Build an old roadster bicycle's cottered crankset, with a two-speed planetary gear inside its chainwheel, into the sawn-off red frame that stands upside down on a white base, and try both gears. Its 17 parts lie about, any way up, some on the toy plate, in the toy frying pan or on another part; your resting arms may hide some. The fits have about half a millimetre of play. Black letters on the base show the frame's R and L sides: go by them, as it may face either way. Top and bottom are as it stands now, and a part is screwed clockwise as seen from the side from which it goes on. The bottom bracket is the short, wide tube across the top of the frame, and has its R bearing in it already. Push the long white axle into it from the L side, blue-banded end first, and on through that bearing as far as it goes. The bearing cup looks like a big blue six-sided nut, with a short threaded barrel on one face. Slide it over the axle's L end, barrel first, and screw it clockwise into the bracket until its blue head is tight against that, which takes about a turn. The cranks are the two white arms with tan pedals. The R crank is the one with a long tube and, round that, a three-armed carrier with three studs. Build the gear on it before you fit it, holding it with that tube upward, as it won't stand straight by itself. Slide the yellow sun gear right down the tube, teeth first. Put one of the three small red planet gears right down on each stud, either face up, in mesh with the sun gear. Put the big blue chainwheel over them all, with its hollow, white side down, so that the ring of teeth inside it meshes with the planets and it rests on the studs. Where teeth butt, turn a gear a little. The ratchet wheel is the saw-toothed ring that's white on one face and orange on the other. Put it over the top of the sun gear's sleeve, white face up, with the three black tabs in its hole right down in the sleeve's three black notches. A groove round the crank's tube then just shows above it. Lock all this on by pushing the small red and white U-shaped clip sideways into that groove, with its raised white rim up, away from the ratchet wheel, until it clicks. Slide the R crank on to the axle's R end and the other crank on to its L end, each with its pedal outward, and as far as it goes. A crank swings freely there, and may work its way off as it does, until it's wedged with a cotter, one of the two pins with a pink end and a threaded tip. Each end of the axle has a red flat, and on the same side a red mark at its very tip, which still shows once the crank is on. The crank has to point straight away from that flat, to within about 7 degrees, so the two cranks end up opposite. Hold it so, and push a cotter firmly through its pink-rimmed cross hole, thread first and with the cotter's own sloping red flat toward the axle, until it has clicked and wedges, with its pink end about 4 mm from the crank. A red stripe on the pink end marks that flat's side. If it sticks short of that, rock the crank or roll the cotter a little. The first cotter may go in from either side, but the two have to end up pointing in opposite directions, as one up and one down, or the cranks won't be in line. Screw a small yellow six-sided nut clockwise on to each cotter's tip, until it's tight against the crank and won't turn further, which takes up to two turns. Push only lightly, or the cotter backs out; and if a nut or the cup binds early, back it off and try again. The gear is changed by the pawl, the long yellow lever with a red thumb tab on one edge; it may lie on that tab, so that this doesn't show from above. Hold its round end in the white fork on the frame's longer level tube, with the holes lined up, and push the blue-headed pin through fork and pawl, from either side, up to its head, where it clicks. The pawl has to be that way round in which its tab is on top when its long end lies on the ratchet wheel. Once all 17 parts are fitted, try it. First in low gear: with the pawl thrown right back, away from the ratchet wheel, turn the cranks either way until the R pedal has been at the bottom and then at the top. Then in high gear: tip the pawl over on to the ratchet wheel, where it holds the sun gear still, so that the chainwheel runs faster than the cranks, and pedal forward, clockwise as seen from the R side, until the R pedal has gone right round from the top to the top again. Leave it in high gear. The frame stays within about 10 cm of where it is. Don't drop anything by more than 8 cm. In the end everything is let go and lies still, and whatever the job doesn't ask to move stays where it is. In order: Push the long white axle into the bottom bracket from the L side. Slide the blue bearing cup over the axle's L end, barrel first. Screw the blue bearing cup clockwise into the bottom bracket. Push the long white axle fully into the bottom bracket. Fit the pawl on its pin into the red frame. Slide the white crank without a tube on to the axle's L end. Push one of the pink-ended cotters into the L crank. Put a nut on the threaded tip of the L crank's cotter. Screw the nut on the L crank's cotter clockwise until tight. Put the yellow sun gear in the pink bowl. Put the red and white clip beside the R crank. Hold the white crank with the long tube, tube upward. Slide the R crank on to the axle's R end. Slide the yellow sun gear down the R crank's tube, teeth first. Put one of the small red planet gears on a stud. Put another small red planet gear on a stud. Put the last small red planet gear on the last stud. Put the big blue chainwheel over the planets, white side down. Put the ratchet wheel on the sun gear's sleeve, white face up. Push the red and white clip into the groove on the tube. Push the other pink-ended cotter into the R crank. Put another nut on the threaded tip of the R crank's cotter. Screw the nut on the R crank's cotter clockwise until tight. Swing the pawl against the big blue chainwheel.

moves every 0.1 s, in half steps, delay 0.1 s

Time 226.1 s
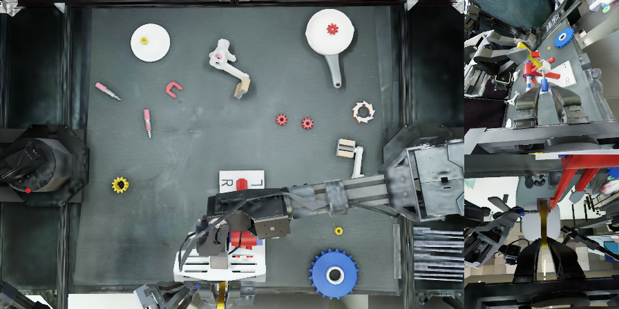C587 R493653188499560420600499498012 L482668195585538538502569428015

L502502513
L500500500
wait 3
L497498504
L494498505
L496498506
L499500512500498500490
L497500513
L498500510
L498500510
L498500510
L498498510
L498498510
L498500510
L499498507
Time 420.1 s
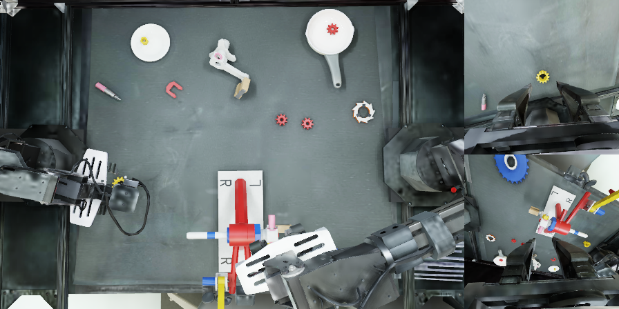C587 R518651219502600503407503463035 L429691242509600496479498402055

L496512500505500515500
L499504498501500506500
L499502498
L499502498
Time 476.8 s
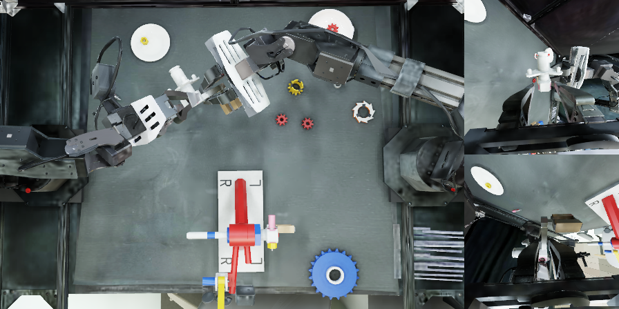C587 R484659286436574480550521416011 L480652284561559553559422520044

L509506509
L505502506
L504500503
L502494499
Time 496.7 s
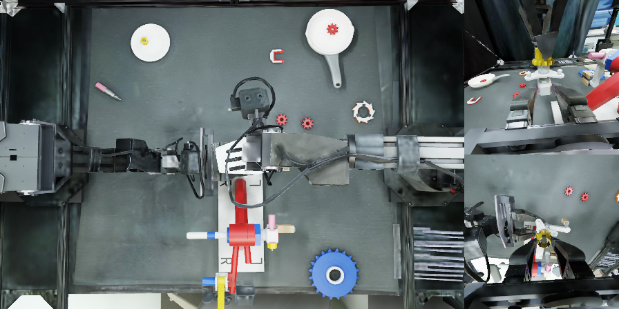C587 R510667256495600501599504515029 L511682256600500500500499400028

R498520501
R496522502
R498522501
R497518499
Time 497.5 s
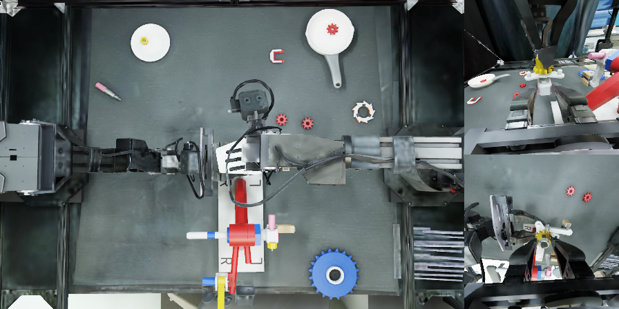C587 R510670256495600501599504515029 L511682256600500500500499400028

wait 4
R501500502
hold
hold
hold
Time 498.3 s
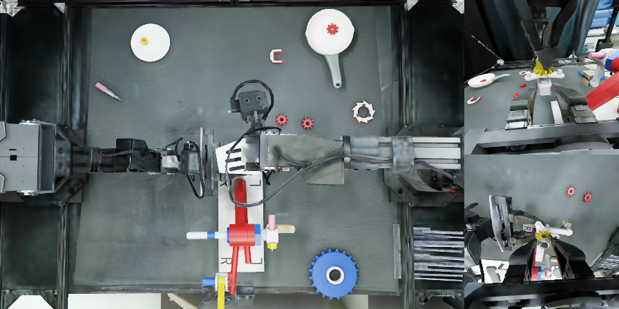C587 R510671256496600501599504515029 L511682256600500500500499400028

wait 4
R500498500499500498514
R500498500500500500510
R500498500500500500505
R500494500
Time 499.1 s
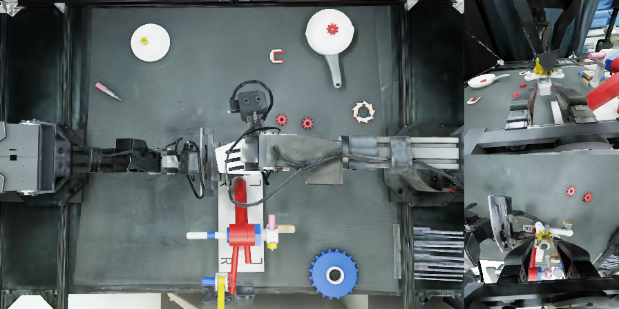C587 R510671256496600501599504515039 L511682256600500500500499400028

R503496501
R503494501
R500496500
R500496500
R500496500
hold
R500496500
R500496500
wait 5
R500468500
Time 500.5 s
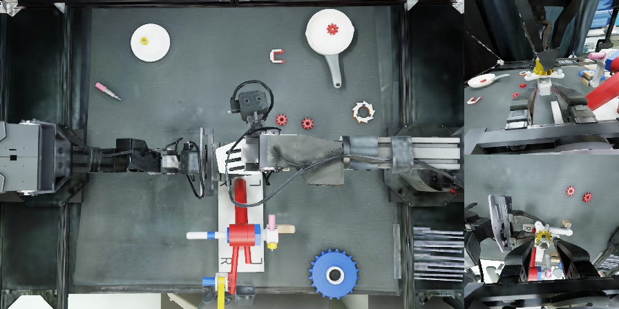C587 R510671256496600501599504515039 L511682256600500500500499400028

R501436502
R521442532499518507500
R542464562498534514500
R557522586498546510507
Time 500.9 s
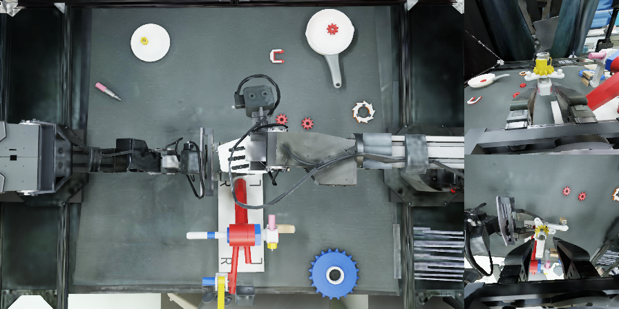C587 R512662257493600501599507510039 L511682256600500500500499400028

R563566594497548504507
R557600583496546497500
R553612574496542493500
R548618565495538489500
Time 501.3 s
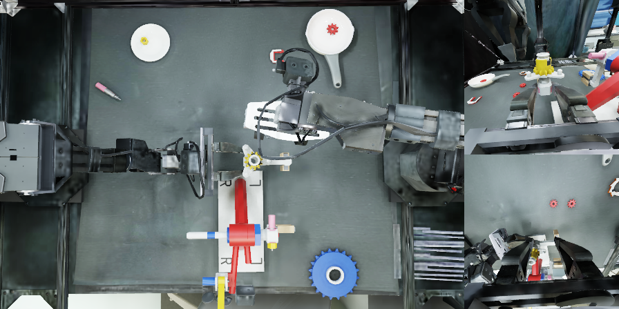C587 R521672272490599503598510482045 L511682256600500500500499400028

R547624562495536485500
R540614549495528485500
R535598538495522485500
R524564521495512489500
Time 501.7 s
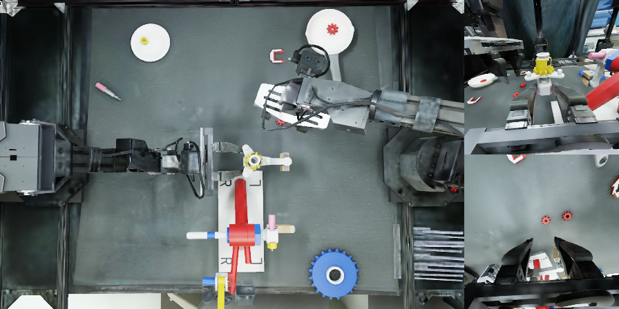C587 R528689281496600502593505463045 L511682256600500500500499400028

R516538510496506493500
R513522503497504495500
R512520501497502495500
R510518502497502495500
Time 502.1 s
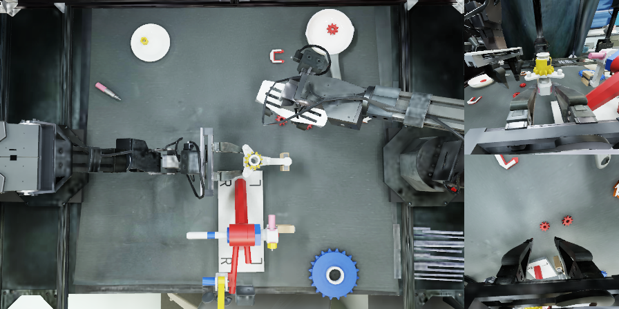C587 R529693283497600501592503460045 L511682256600500500500499400028

R510518502497502495500
R509512504
R508508503
R505506502
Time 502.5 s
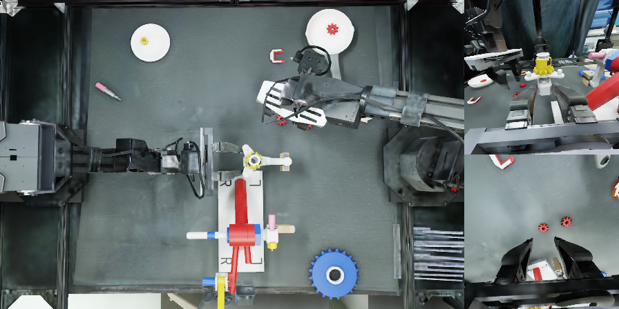C587 R530694283499600500591501459045 L511682256600500500500499400028

hold
hold
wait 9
R497520499
R498534501
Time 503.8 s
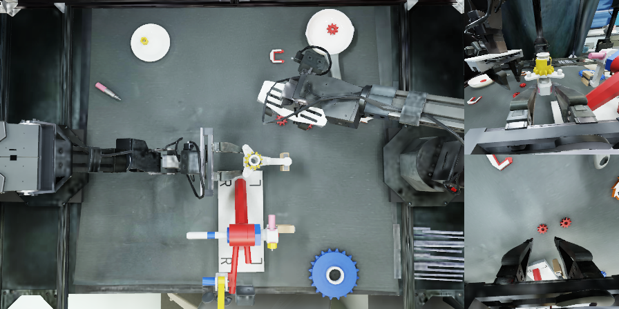C587 R530695283500600500591500459045 L511682256600500500500499400028

R500542500
R500538500
R499532498
R499526498
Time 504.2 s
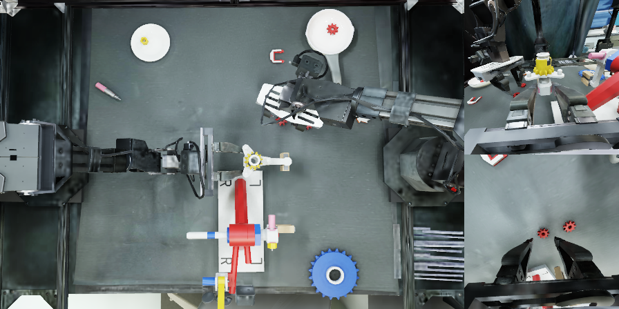C587 R530702283500600500591500459045 L511682256600500500500499400028

R500518500499502498500
R500516500
R502516499
R500516500
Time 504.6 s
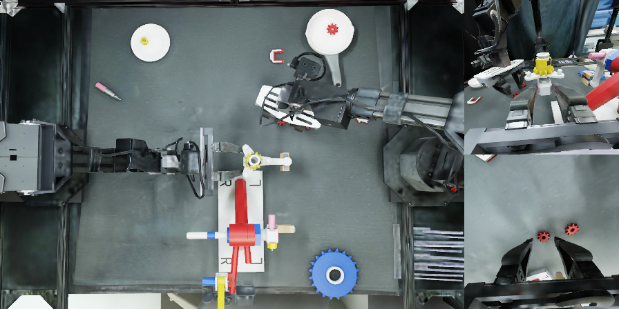C587 R530705283500600500591500459045 L511682256600500500500499400028

R502518499
R498512501
R500506500
hold
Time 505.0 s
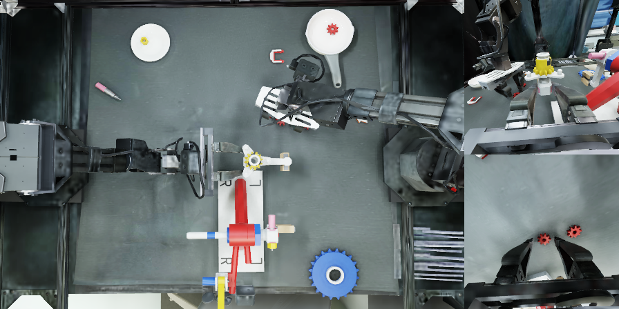C587 R530707283500600500591500459045 L511682256600500500500499400028

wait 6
R500502500500500500495
R499502498500500500495
R499502498500500500492
R500502500500500500492
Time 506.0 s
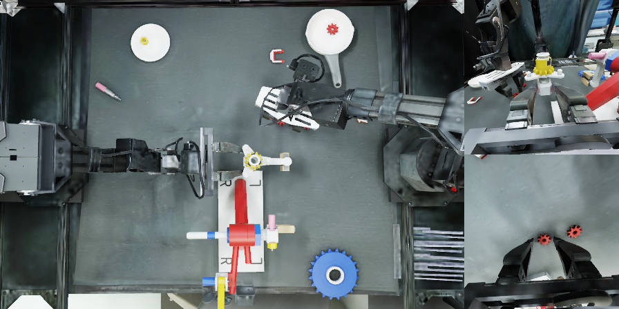C587 R530708283500600500591500459041 L511682256600500500500499400028

R502502499500500500492
R500502500500500500492
R499500498500498500492
R500500500500498500492
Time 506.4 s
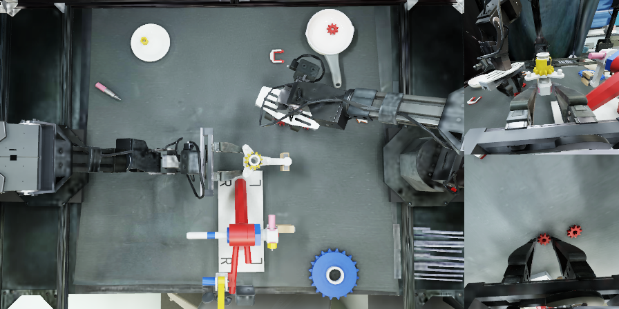C587 R530708283500600500591500459030 L511682256600500500500499400028

R500500500500498500492
R500500500500500500492
R499500498500500500495
R499500498500498500506
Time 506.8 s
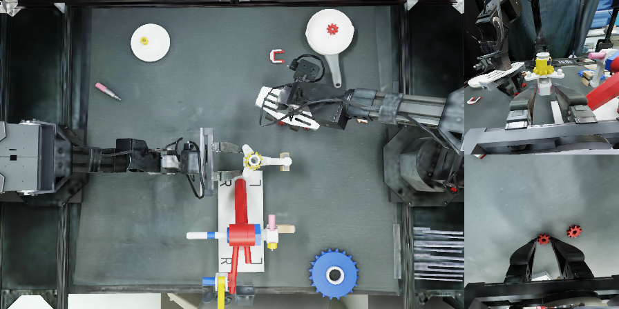C587 R530708283500600500591500459027 L511682256600500500500499400028

hold
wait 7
R500476500
R500452500
R498436501
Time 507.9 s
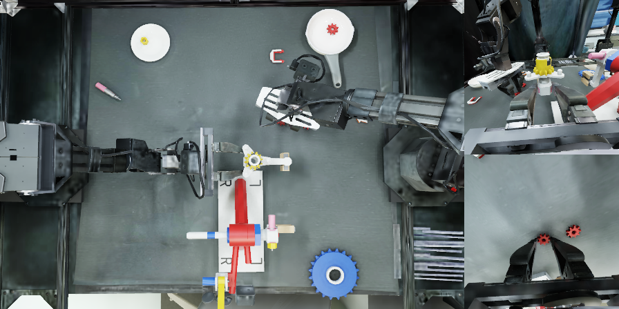C587 R531707283502600499591498459027 L511682256600500500500499400028

R487422502503500505500
R487442504503500505500
R488464504503500505500
R489478505503500505500
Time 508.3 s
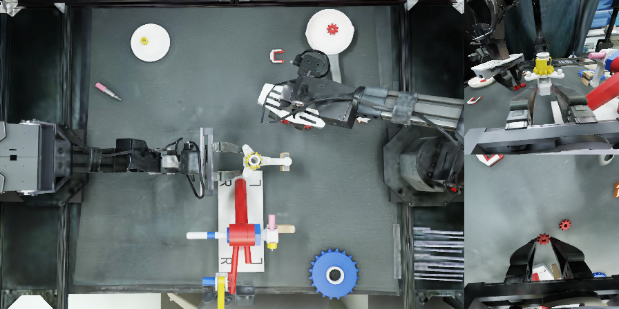C587 R532699283503600498591497459027 L511682256600500500500499400028

R488480504503500505500
R489480505503502505500
R487480506503500505500
R491486504
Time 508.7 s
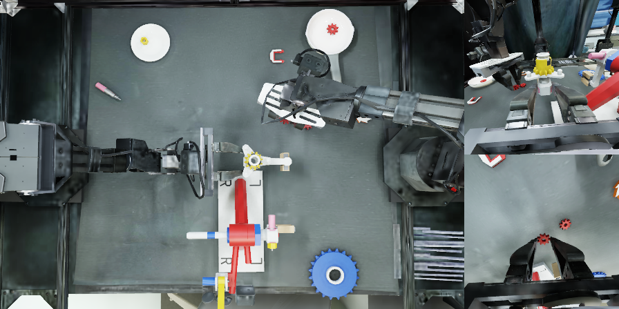C587 R531698283502600499591498459027 L511682256600500500500499400028

R495492503
R498496501
hold
hold
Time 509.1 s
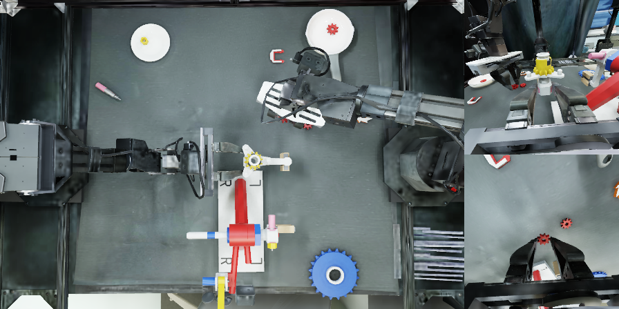C587 R530697283501600500591499459027 L511682256600500500500499400028

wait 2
R486476489501486502500
R470456477503470501500
R453428461505452502500
R444414450506440499500
R441406449507436501500
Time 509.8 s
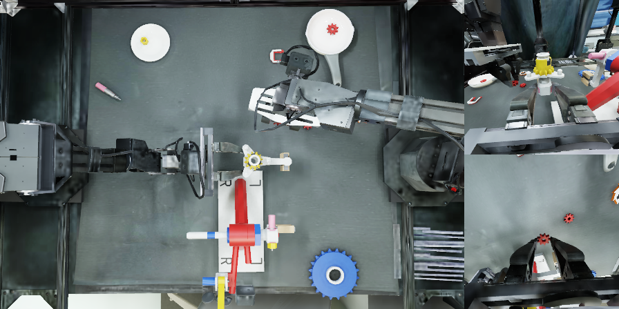C587 R525688279500600501597500478027 L511682256600500500500499400028

R438402448507436501500
R439404450507436501500
R438408448506436499500
R443438453506440499500
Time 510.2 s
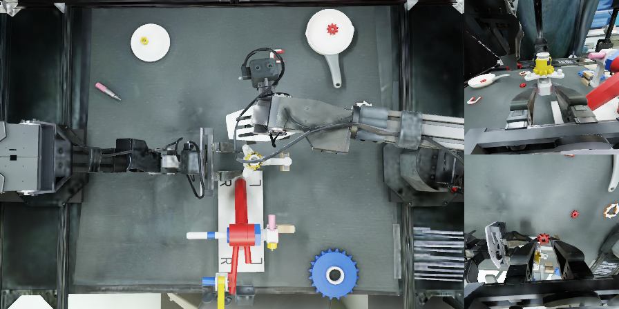C587 R514670270497600505598502517027 L511682256600500500500499400028

R446464455506444499500
R466512472504466498500
R483548488501484497500
R494544496
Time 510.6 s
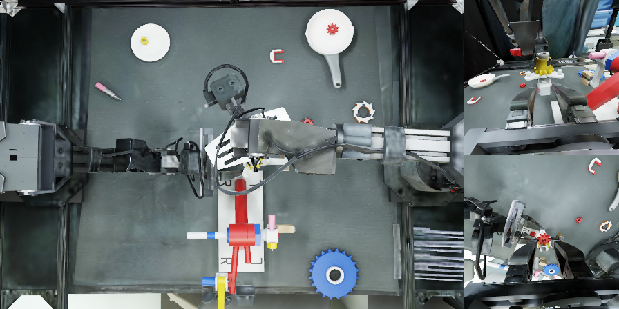C587 R506664264495600507590501544027 L511682256600500500500499400028

R502530504
R504518503
R504516503
R504516503
